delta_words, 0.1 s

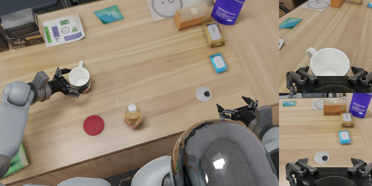R 335 1126 392, -24 67 70, 95 3 30, 102. L -245 1218 519, 58 64 50, 65 0 -76, 101. Camera 1288, 0 94 35, 100 0 0

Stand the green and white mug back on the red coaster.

R open 1 L right 1 down 3 away 2 tipaway 0 close 37
